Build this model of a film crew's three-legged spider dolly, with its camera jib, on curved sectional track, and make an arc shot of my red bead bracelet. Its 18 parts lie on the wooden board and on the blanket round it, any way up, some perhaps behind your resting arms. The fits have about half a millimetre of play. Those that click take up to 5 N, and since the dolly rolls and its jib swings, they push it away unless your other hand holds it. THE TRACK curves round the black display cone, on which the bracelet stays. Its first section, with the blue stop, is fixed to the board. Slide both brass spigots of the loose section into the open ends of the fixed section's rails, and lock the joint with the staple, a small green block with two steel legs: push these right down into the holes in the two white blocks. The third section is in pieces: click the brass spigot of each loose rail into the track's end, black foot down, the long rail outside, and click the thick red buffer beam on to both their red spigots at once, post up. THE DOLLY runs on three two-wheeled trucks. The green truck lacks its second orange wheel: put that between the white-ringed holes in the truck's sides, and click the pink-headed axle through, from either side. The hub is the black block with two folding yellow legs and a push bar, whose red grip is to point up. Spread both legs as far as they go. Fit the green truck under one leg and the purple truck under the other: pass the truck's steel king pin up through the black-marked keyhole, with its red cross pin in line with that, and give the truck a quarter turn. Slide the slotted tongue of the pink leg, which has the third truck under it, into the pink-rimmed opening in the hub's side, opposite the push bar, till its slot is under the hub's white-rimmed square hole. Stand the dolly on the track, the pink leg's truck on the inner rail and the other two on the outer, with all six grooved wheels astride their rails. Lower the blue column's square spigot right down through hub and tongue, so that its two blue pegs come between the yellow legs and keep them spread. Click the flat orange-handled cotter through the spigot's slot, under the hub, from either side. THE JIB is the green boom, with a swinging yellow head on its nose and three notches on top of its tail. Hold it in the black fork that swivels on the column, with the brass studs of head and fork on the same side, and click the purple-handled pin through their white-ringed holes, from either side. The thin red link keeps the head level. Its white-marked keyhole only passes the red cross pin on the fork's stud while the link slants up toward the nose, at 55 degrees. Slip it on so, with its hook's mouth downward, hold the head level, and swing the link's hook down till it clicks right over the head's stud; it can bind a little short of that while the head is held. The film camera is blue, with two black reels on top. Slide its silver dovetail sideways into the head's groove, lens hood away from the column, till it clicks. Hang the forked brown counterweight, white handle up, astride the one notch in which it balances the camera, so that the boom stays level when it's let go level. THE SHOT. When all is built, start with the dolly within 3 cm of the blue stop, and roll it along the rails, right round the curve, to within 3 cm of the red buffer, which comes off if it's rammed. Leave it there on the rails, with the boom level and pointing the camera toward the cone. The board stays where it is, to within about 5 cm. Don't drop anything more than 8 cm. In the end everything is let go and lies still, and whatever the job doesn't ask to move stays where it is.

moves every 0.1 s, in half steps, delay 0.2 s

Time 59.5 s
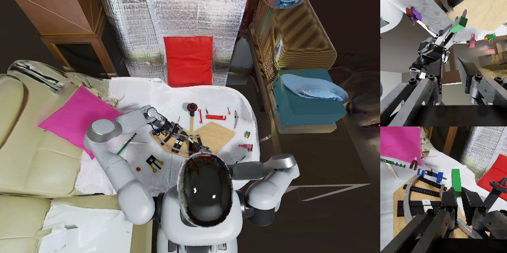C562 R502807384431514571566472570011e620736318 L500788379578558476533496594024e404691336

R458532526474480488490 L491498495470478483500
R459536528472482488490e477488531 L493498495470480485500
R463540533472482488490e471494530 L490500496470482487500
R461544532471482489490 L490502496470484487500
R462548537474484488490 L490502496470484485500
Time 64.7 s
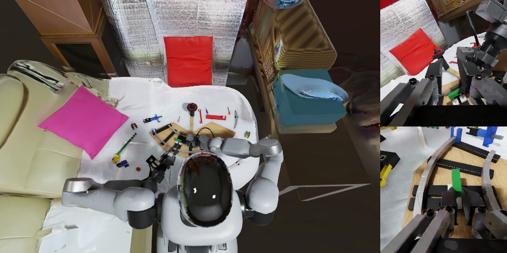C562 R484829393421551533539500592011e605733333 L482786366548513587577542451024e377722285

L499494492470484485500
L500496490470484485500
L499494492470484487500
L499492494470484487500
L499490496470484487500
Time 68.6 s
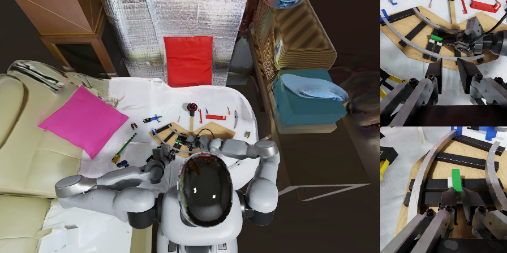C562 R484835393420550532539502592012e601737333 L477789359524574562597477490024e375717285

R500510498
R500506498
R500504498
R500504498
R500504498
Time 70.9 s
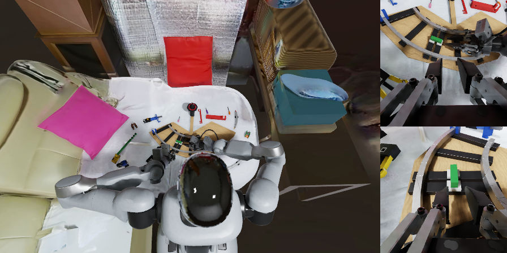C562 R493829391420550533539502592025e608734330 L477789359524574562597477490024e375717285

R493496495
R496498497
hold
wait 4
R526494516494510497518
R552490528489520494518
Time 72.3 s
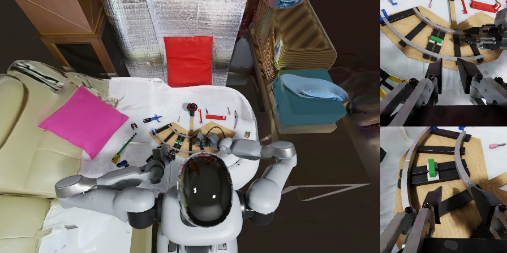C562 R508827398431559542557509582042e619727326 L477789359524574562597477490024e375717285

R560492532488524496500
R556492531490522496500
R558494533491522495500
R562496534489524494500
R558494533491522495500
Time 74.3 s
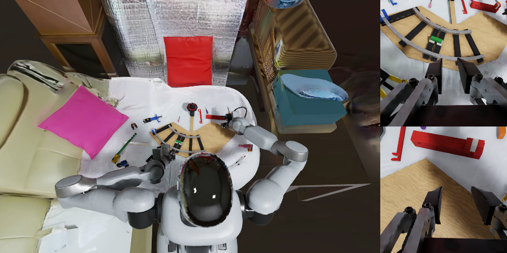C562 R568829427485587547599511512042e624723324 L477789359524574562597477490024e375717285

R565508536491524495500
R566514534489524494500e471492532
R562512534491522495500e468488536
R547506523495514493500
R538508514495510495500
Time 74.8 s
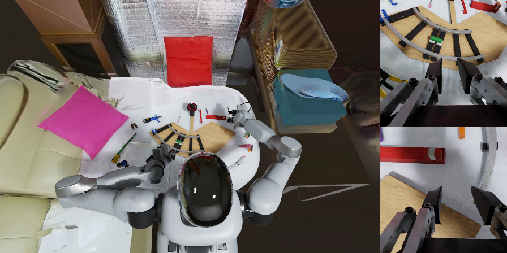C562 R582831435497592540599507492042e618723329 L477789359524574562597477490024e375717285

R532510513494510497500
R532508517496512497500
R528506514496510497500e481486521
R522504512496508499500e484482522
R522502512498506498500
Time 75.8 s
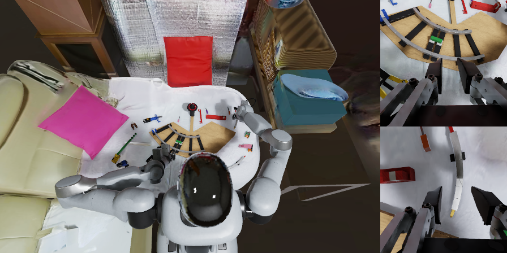C562 R593835440506594533598501479042e610720337 L477789359524574562597477490024e375717285

R508498503
hold
hold
hold
R503518507502502500485
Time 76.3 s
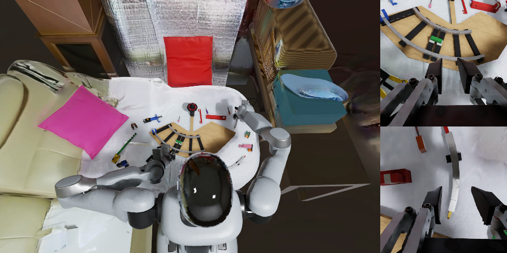C562 R594835440506594533598501479042e608720338 L477789359524574562597477490024e375717285

R505534509504502501485
R508540503502502500489
R510534504
R509524507
R507520505
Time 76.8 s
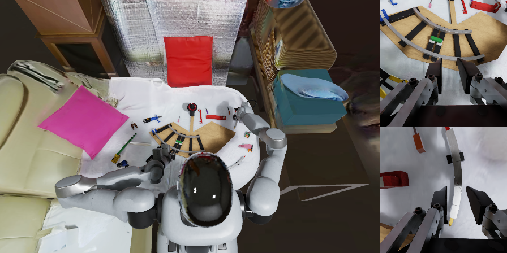C562 R595841442506594535597502478028e605723339 L477789359524574562597477490024e375717285

R508518503502502498500
R506518503
R502514500e486496510
R502512500e482496511
R509510505
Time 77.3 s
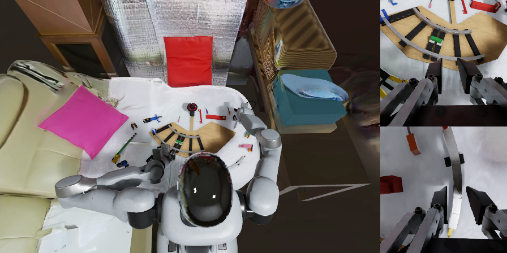C562 R595845443506593536597503477028e600725341 L477789359524574562597477490024e375717285

R505508505
R504506501498500500471
R504504499498500500471
R502502500500500500481
R500502498500500500489
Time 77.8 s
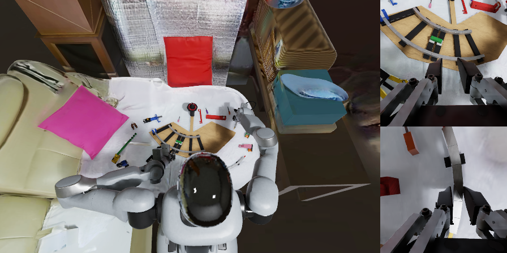C562 R596846444506593535597502477011e598725342 L477789359524574562597477490024e375717285

R500502498500500500489
R500502498500500500489
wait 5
R502480498
R502456498
R495440503
R487436508
R485464504
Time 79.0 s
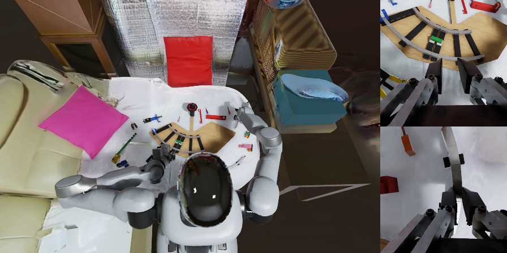C562 R598840443508593535597501476012e602722341 L477789359524574562597477490024e375717285

R491486505
R496498499
hold
hold
hold
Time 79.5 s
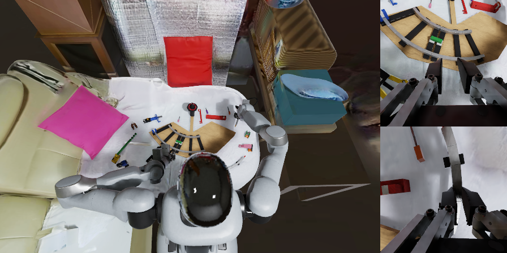C562 R596835443507593535597502477012e606718340 L477789359524574562597477490024e375717285

hold
R475488490498510502490 L509506505502512500500
R451476476496520501490 L519512509502524502500
R433472477497520504490 L512518512501522506500
R427478475495520505490 L514518514501524506500
R432482469495522503490 L520518513501528504500
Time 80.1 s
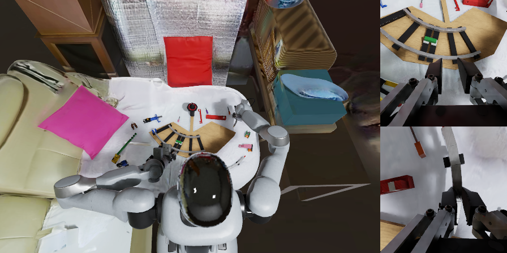C562 R588832439511594531593501463012e607717340 L480791361532574559595479475024e375716285

R437484476495518503490 L514516514503522505500
R431490473495520505490 L516522513501524504500
R434492470495524503490 L522526512501528504500
R438494470496518501490 L514524514503522505500
R436498472495518503490 L515526510501524504500
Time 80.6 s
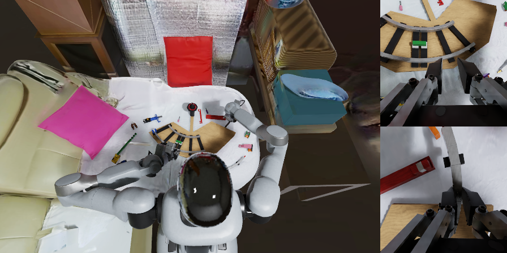C562 R576829432515596525584501446012e604718341 L485795363542575552587483454024e376717287

R436500470493524503490 L519528511501528504500
R441500473493520503490e470536499 L514524514501522504500
R439502474495520503490e468542497 L514526512501524504500
R438508468495526503490 L520530513501528504500
R438508472495522503490 L514528514501522504500
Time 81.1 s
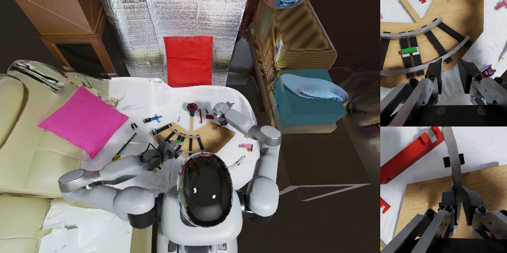C562 R562828425517597517572499431012e597723343 L490801365551575543575487435024e378718292

R441512473495520503490 L514528514501522504500
R446516471494524501490 L516532513501528506500
R446518471494522501490 L514532514501524506500
R457528479496516501490e458534496 L516536517503526505500
R472542484498514502490e461538490 L522544516503534507500
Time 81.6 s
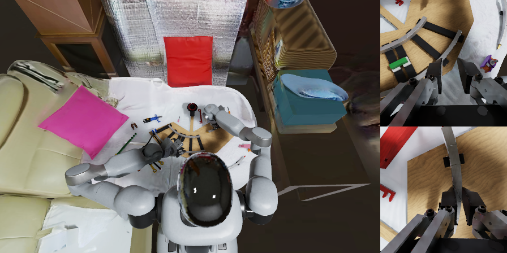C562 R545832417518598509556497417012e588729344 L496809368557577530556491417024e382721302

R482534487498510502490 L524550518503536507500e534500566
R494512497 L523550522503536507500e540498569
R501498506 L517552521503534509500
R501498504 L515546521503528507500
R501498504 L510540516501522506500
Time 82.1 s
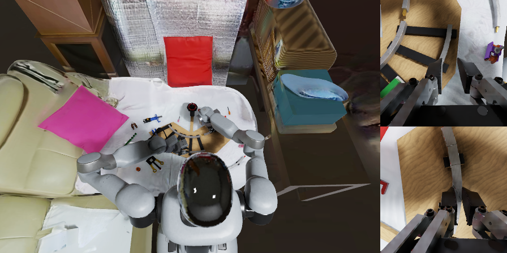C562 R542837414518598506552496414012e582733343 L503820371560579513526496403024e390722314

R501498504 L502522510499512504500
R501498504 L504516511502510502500
R501498504 L507520507502512502500
L510520504500512502500
L503516507500508502500
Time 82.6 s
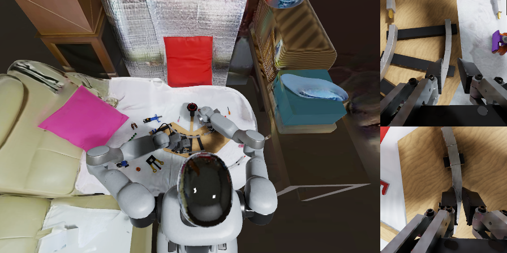C562 R542836415518598506552496414012e582733343 L505825373559581506514497401024e395723321

L503514507502506502500
L505514505502508502500
L506512501500508500500
L503512505500508500500
L501512504
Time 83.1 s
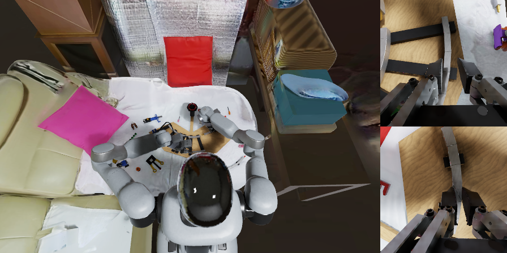C562 R542836415518598506551496414012e582733343 L506828373559581502507498400024e399724325

L504506503
hold
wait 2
L510516500
L516526498500502502500
L515528496
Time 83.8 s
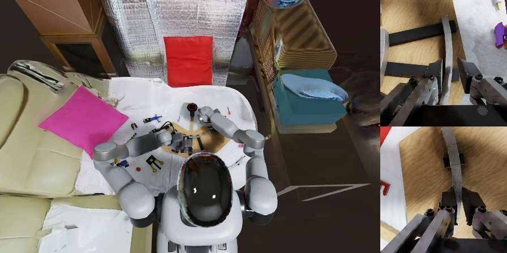C562 R542836415518598506551496414012e582733343 L508831374558581501505498400024e401725326

L508522499
L506518501
L508516499
L508514499
L506514499
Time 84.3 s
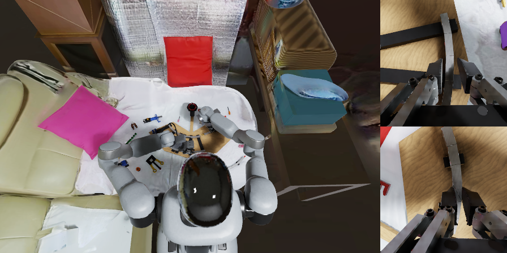C562 R542836415518598506551496414012e582733343 L510836374558582501504498400024e404728328

L506514499
L508512499
L506510499
L502506500502500502476
L500504500502500502476
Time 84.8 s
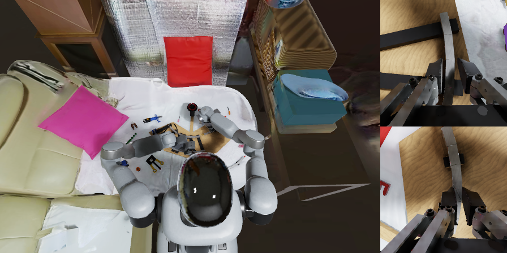C562 R542836415518598506551496414012e582733343 L512838374558582501504498400024e406729329

L503500496500500500485
L502500498500500500489
L502500498500500500489
L502500498500500500489
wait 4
R498504500503500496490
R496508499505498491490
R490512496504496490490
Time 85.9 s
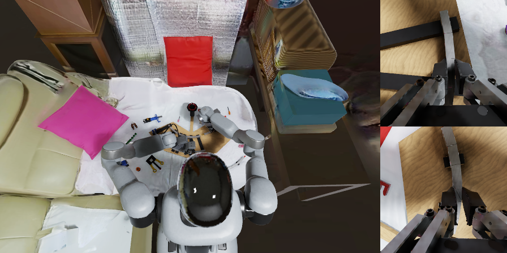C562 R543836416519598507551497414012e582733343 L512839374557582501504499400013e407729329

R489514492504496490490
R495510495503498494490
R491508493
R493504495
R495502495
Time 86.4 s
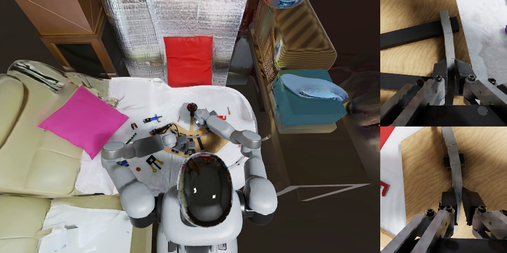C562 R541838415525596511552496415012e579734343 L512839374557582501504499400013e407729329

R497502495
R497502495
R499502496
R499502496
R497502495
R499502496
R499502496
R499502496
R499502496
R499502496
R499502496
R498502498
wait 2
R498502498
R499502496
R495502495
R493502495
R488500496
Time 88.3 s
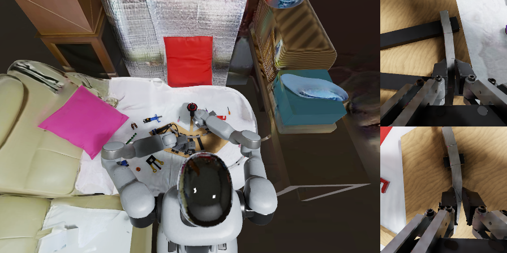C562 R540838415525596511552496415012e578734343 L512839374557582501504499400013e407729329

R486500496
R486500496
R487500494
R485500494
R483500493e489492506
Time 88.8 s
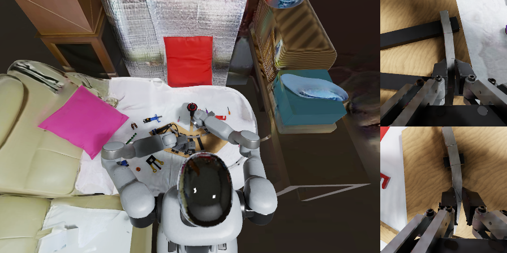C562 R538838414525596511552496415012e577734343 L512839374557582501504499400013e407729329

R485500494e489492506
R485500494
R485500494
R490500496
R494500497
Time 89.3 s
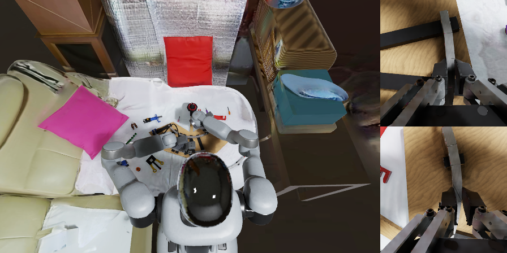C562 R535838413525596511552496415012e576734344 L512839374557582501504499400013e407729329

R494500497
R494500497
R494500497
R494500497
R494500497
R494500497
R494500497
R496502497
R498502500
R498502500500500500514
R498502500500500500514
R498500500500500500512
R508500503
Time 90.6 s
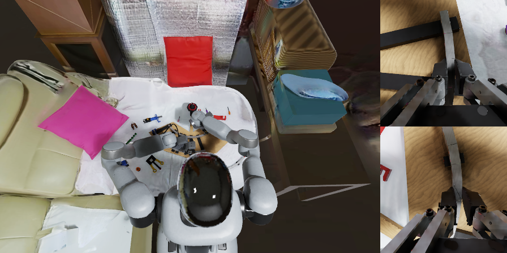C562 R534838413524596511553496415020e575733344 L512839374557582501504499400013e407729329

R510500504
R510502504
R510502504
R504480501
R498458500
R493438503
R493432503
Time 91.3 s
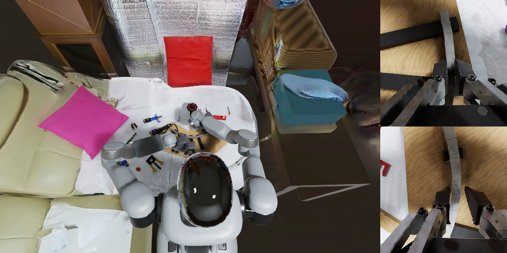C562 R533835412525596510553495415024e576732345 L512839374557582501504499400013e407729329

R497458504
R501486504
R508500501
R510500502
R510500504
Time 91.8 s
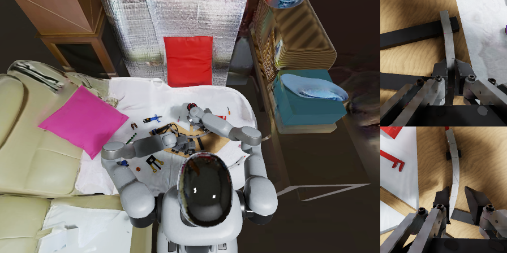C562 R531826412524596511553496415024e578729346 L512839374557582501504499400013e407729329

R510502504
R510502504
R510500504
R510502504
R510502504
R510500504
R510500504
R510502504
R510502504
R510500504
R510500504
R510502504
R510502504
R510502504
R510500504
R510500504
R508500503
R508500503
R508500503
R506500503
R504500503
R504500503
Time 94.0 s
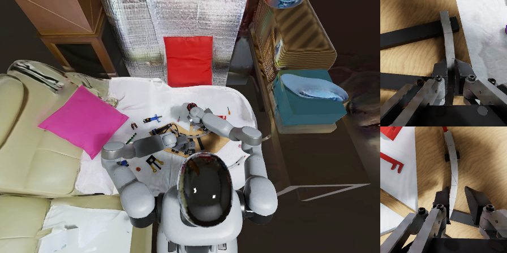C562 R532826412525596511553496415024e580728346 L512839374557582501504499400013e407729329

R510498489496484499519
R516496476492468501519
R517494468491462503514
R511492467491462503500
R509492465490460502500
R509492467490460502500
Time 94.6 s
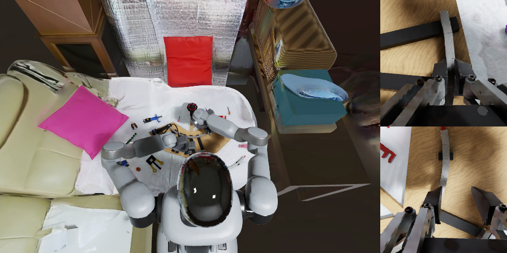C562 R536826406522597510572491431043e588727344 L512839374557582501504499400013e407729329

R513492468491460503500
R513494468491460503500
R513496466491460503500
R511498467493460503500
R513500468495460503500e540474490
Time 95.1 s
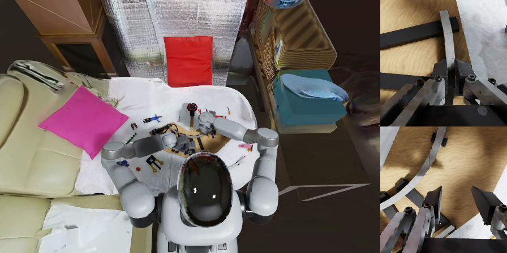C562 R540824398516598508591488461043e599723342 L512839374557582501504499400013e407729329

R513502466495460503500e540472490
R517500466495460503500
R516502464493460503500
R515502466493460503500
R513502466495460503500
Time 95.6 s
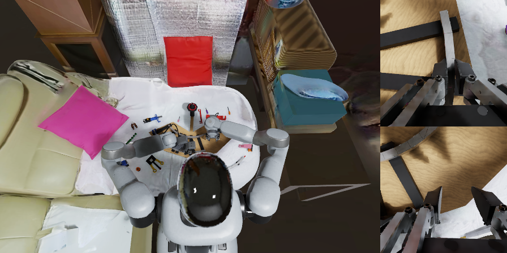C562 R544825389510599508599490497043e609718339 L512839374557582501504499400013e407729329

R515500466495462503500e527462494
R514502464493462503500e522454499
R519500467496460501500
R520504463496460501500
R518506462496460501500e492404525
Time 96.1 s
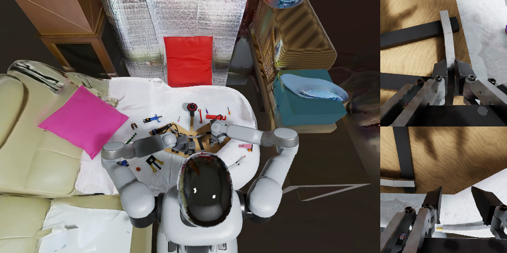C562 R547826381504600507594494532043e615709337 L512839374557582501504499400013e407729329

R523504467498458502500e488410522
R528506466498460502500
R526508462498460502500
R521508459498460502500e505464497
R518508460500462502500
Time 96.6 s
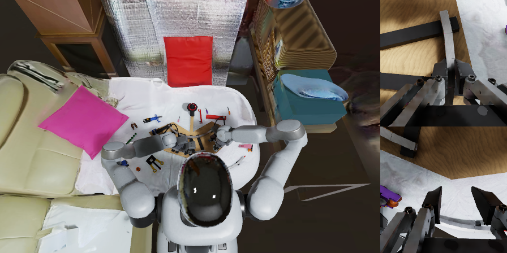C562 R552827372498600506574498567043e616693339 L512839374557582501504499400013e407729329

R518508462499462504500
R518508460497462504500e496462501
R520506463497462504500e484454510
R522506465500460502500
R524510463500460502500
